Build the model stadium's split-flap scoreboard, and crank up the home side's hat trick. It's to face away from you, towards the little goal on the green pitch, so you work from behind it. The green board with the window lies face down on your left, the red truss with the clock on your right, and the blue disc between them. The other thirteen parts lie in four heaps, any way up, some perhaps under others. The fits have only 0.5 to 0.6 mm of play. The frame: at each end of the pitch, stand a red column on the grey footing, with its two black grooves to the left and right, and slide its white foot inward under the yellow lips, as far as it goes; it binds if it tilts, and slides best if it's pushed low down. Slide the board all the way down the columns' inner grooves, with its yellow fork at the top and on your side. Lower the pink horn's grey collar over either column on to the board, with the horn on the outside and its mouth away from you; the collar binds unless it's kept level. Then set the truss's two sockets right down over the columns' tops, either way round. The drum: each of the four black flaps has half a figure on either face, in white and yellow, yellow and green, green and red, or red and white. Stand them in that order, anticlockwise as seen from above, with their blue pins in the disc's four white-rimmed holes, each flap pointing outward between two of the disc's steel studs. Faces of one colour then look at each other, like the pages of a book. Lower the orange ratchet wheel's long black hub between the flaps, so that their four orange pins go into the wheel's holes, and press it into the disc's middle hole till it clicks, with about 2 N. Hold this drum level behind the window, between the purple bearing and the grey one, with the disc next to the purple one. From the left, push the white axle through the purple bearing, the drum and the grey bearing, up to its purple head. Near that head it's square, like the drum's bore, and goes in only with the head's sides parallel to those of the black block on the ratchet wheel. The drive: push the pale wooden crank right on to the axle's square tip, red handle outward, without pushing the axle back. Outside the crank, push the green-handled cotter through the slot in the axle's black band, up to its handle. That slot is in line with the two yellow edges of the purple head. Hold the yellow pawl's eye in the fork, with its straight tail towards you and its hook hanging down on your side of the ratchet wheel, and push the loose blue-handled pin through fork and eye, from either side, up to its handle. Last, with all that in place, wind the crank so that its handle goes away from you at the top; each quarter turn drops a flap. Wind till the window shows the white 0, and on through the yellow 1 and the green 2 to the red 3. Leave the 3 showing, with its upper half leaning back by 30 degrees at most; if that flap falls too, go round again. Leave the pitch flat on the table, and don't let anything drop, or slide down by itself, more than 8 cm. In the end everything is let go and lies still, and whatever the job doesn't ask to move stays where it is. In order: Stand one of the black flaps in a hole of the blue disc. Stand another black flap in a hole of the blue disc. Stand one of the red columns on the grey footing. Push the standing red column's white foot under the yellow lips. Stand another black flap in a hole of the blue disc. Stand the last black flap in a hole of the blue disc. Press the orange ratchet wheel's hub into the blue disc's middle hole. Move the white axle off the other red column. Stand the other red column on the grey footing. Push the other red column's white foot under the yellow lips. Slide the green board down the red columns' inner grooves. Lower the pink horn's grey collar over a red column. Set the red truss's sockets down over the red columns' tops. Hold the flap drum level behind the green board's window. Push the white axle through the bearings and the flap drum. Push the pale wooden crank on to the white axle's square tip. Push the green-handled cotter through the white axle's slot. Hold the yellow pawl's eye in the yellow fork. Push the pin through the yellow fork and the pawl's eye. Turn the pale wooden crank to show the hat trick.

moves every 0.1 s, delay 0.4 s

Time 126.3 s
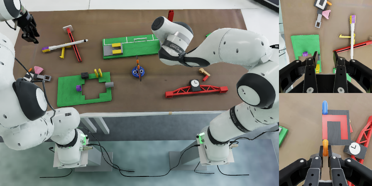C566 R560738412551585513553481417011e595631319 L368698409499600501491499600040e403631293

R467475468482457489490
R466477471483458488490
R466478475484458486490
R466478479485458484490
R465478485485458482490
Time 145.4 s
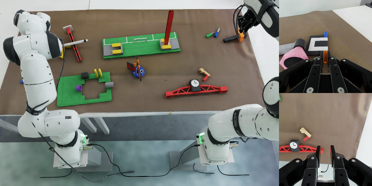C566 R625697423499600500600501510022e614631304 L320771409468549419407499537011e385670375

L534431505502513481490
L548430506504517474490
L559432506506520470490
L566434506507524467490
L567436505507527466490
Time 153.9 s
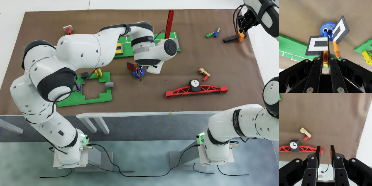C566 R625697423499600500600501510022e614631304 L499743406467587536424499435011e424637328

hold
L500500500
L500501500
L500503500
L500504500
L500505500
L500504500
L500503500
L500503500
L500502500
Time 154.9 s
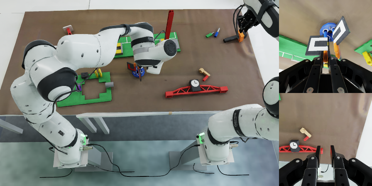C566 R625697423499600500600501510022e614631304 L499744406468587537424499435011e424637328

L500504500
L500506500
L500508500
L500510501
L500508501
L499507501
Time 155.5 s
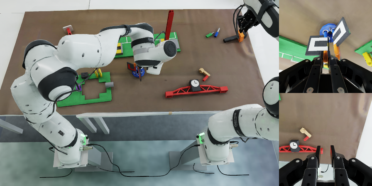C566 R625697423499600500600501510022e614631304 L499745406468587536424499435011e425637329

L499506501
L499504501
L499502500
L500501500
hold
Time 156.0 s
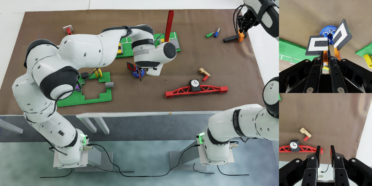C566 R625697423499600500600501510022e614631304 L499748406468587536424499435011e425638330

hold
R504505504500503500507 L500500501500500500514
R507509507500506501507 L500500501500500500510
R516520517500513501515 L500500501500500500510
R522530525500518502509
R530542534499525504516 L500499500
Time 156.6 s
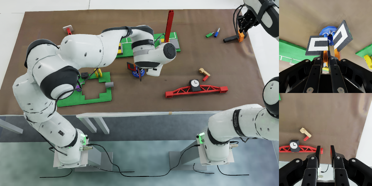C566 R625697423499600500600501509022e614631304 L499749406468587536424499435011e425638330

R535550541499529505508 L501497499
R540553545498532505515 L503491496
R542552549498534505508 L505484494
R543550551498534505514 L504472490500498499500
R544550552498534504507 L501461486501496498500
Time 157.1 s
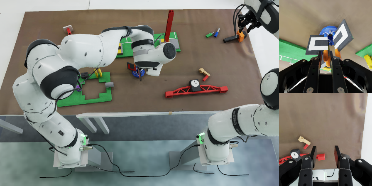C566 R632705429498600501599503490042e614631311 L499749406468587536424499435021e425638330

R544550553497534504507 L485453484501489495500
R544550553497534504500 L470450483501482491500
R545551554496533505500 L446454486502473486500
R546551554496533505500 L425460491503467483500
R546552554496533505500 L410467494504462481500
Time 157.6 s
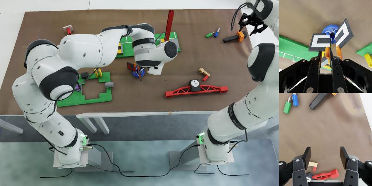C566 R646725445491600502585508449060e611634334 L501744406469587537425501434021e424637328

R545553554496533505500 L405471494504460479500
R540548550495529505500 L405473492504459479500
R535544545495526506500 L408474491503458479500
R526533537496520505500 L411474490503458480500
R519523529497515505500 L414474491503457480500
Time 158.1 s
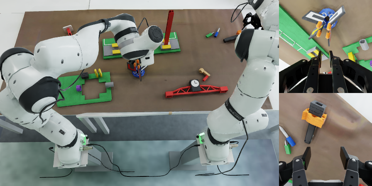C566 R661744462487599504554510417060e611647359 L483730406471591530455515412021e412632315

R509511520499508504500 L417475491502457481500
R502503513500504504500 L418476491501457481500
R498498508500501504500 L419476490500457483500
R496496505500501504500 L420475490499456483500e493511459
R497497504500500504500 L422475490498456484500e500509467
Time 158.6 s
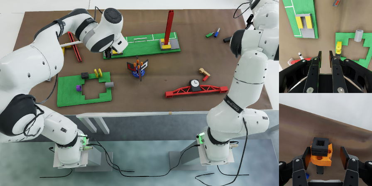C566 R673759475486599503527507404060e617664376 L448721408479595522512525404021e398631296

R498499503500500504500 L424474491498456485500
R499500503500500503500 L425473492498456486500
R500502502 L428472495497456487500
R500502502 L429471497496456487500
R499502501 L430470499495455488500
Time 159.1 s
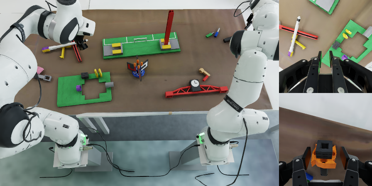C566 R673759477485599503525506403060e619667377 L415713409487598514566519428021e394633285

L437473502495459489500
L445476506494463490500
L462483508494472492500
L475487508495479493500
L492492507496488495500
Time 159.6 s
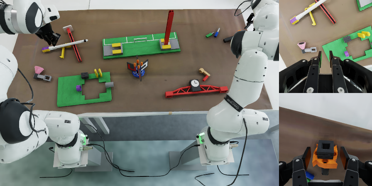C566 R673760477483598503524507403060e620668378 L382704407494600507597508477021e396633283

L502494505497494495500
L508494502498498496500
L510494500499500496500
L510494499499500496500
L510494499499500496500
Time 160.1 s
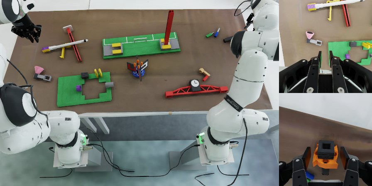C566 R673760478483598503524507403060e620668378 L366699408498600502600502508021e396631290

L508495500499500497500
L505497501
L503499501
hold
hold
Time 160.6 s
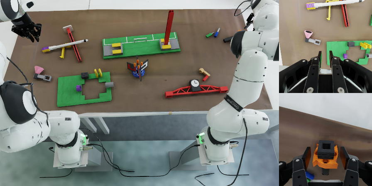C566 R673760478483598503524507403060e620668378 L367698408500600501599500510021e396631291

hold
hold
hold
hold
hold
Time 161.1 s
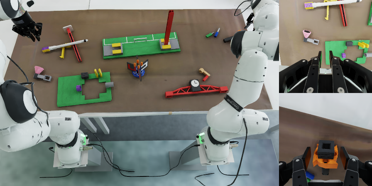C566 R673760478483598503524507403060e620668378 L368698409501600500599499510021e397631292

hold
hold
hold
hold
hold
hold
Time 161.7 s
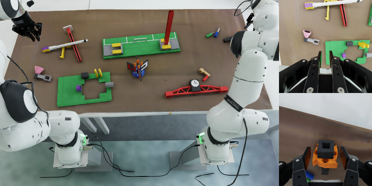C566 R673760477483598503524507403060e620668378 L368698409501600500599499510021e397631292

R500503501
R500505501
R499511501
R498516502
R499515503
R499516505
R500516506
R500516507
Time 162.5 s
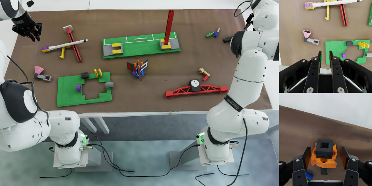C566 R673761476482598502525506403060e620668378 L368698409501600500600499510021e397631292

R500516508
R500516508
R501516508
R501514508
R501513508
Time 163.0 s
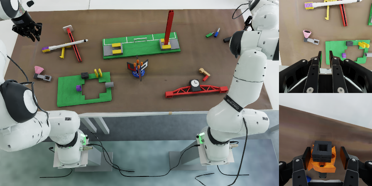C566 R671764475482598501525506403060e619668378 L368698409501600500600499510021e397631292

R502511509
R502509509
R502508509
R502507509
R502507509
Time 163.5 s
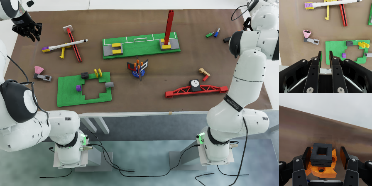C566 R671767475482598501525506403060e619668379 L368698409501600500600499510021e397631292

R502507509
R502507507
R503505506
R503502504
R503499503
R502497503
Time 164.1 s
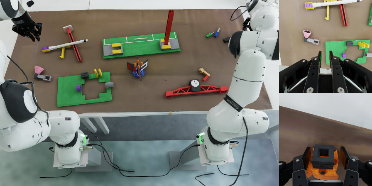C566 R671769476483598502525506403060e619669379 L368698409501600500600499510021e397631292

R501498501
hold
hold
hold
hold
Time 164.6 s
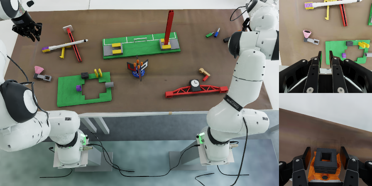C566 R671770478483599503525507403060e619670380 L368698409501600500600499510021e397631292

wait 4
R500499499500500501460
R500499499500500500460
R500499500500500500460
R500499500500500500460
R500499500500500500463
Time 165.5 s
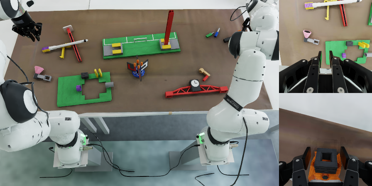C566 R671770478483598503525507403060e619670380 L368698409501600501600499510021e397631292

R500499500500500500463
R500499500500500500463
hold
hold
hold
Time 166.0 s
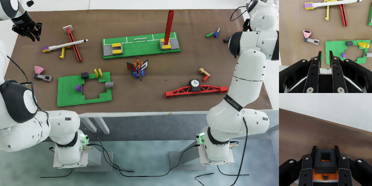C566 R671770478483598503524507403037e619670380 L368698409501600501600499510021e397631292

hold
R500497500
R500494500
R495485498501497501490
R489477495501495502490
R475465489502489504490
R462456483503483506490
R444451476505477508490
R432451469505472509490
R425454463506469509490
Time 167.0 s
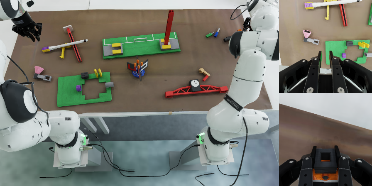C566 R670767478481598503528508404037e619669379 L368698409501600500600499510021e397631292

R422457458507468509490
R423460456508467509490
R424462454508467509490
R424465453509467509490
R425466454511467509490
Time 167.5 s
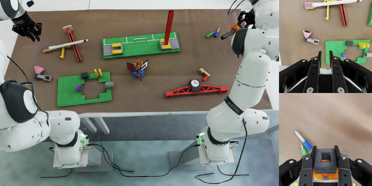C566 R651749474468595503554520418037e615657370 L368698409501600500600499510021e397631292

R425469454512467509490
R424470455514468510490
R422472456515469511490
R420472457516470512490
R419474457518470513490
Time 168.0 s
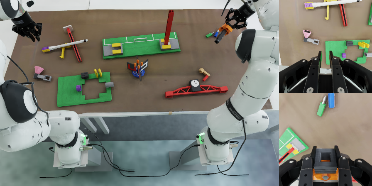C566 R623733463454589499577540451037e611644356 L368698409501600500600499510021e397631292

R419475458519471513490
R419477457520471514490
R420479457520472514490
R420482457522473514490
R420484458523473514490
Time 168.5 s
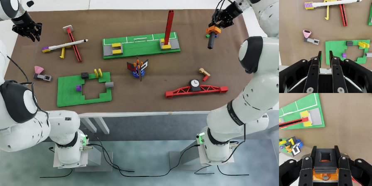C566 R595721451442581494581558495037e608636342 L368698409501600500600499510021e397631292

R420486458524475514490
R421489460525476514490
R422492461526478514490
R422494461527478515490
R423496461528480515490
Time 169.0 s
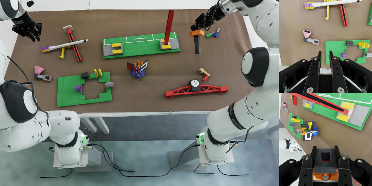C566 R565711438429570490561568540037e605633330 L368698409501600500600499510021e397631292

R423498461529481515490
R423501461530482515490
R424503461531483514490
R425505461531484514490
R426507462531485514490
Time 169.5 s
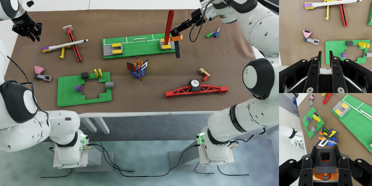C566 R535704426418556486526558577037e603631322 L368698409501600500600499510021e397631292

R433509465529487513490
R440511468526489512490
R456513476520493508490
R468515483514496505490
R484515490508499502490
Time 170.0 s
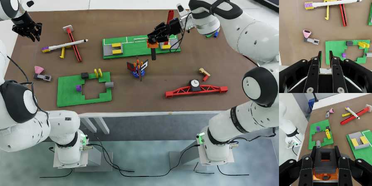C566 R504702413410540483494525597037e601631319 L368698409501600500600499510021e397631292

R493514494504500500490
R499513496
R500512497
R500512497500502498490
R500512497500502498490
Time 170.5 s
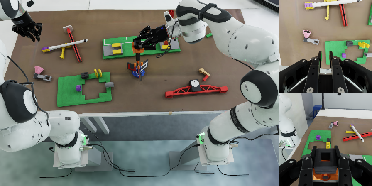C566 R489702406407532482481501598037e599631320 L368698409501600501600499510021e397631292

R500511496
R500508496
R500504497
hold
R501498499
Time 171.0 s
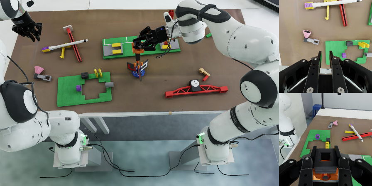C566 R489704406407533483482500598037e598631320 L368698409501600501600499510021e397631292

R501498500
R501498500
R501498499
R501498499
R501498499
R501498499
R501498499
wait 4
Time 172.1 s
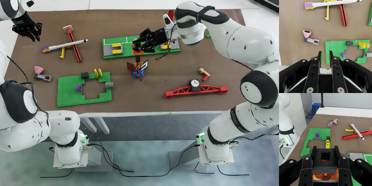C566 R489705405407534483483500598037e598631320 L368698409501600501600499510021e397631292

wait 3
R500502501
R500504501
R500507502
R500509502499501500490
R500510503
R499509503
R499508503
R498507503
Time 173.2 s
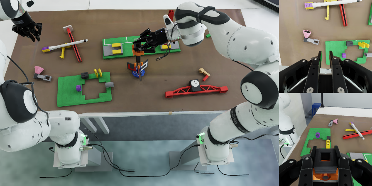C566 R489706404407534484483501599037e599631319 L368698409501600501600499510021e397631292

R498506504
R498505504
R497504504
R497504504
R497504504
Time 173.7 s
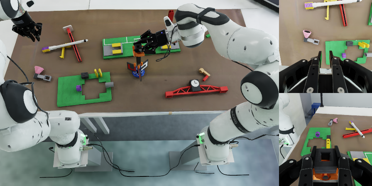C566 R490708404407534484484502599037e599631319 L368698409501600501600499510021e397631292

R498504504
R498504504
R498502504
R498500504
R498498503
R498497502
R499498501
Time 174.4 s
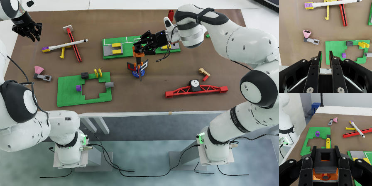C566 R490709404407534484484501599037e598631320 L368698409501600501600499510021e397631292

hold
hold
hold
hold
hold
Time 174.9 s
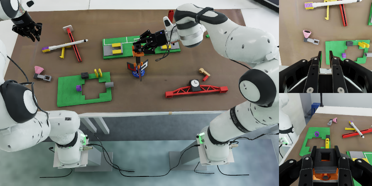C566 R489709405407534484484501599037e598631321 L368698409501600501600499510021e397631292

R500502499
R500504499
R500506499
R500507499
R500508499
R500509499
R501510499
R501509499
R501509498
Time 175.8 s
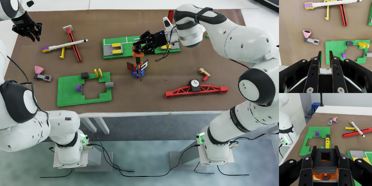C566 R489710405407534484484502599037e597631322 L368698409501600501600499510021e397631292

R501510498
R501509498
R502510497
R502510497
R502510497
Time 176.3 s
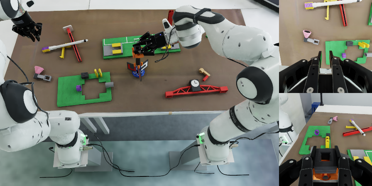C566 R489713406407534484483502599037e596632324 L368698409501600501600499510021e397631292

R502511497
R502511496
R503511496
R503511496
R503512496
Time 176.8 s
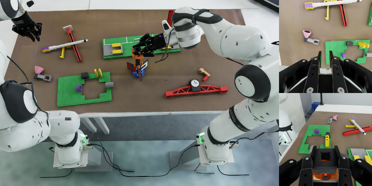C566 R489716406407534484483502599037e596632325 L368698409501600501600499510021e397631292

R503511496
R503512497
R503512497
R503511497
R503511497
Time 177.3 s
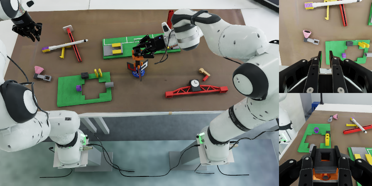C566 R488719406407533484483502599037e595632327 L368698409501600501600499510021e397631292

R503511497
R503511496
R503512496
R503512496
R503511497
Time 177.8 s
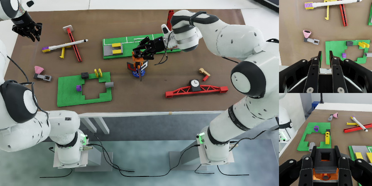C566 R488723406407533483483502599037e594633329 L368698409501600501600499510021e397631292

R503511497
R503512497
R503511497
R503512497
R503512497
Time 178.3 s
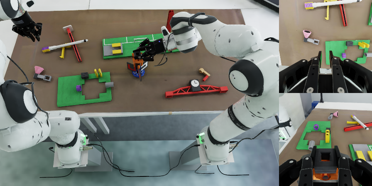C566 R488726406407533483483502599037e593633331 L368698409501600501600499510021e397631292

R503511497
R503512497
R503512497
R503511497
R503509496
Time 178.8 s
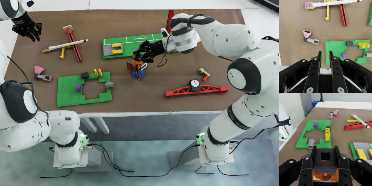C566 R488729406407533483483502599037e592634333 L368698409501600501600499510021e397631292

R503508496
R503506497
R503504497
R503503497
R503502497
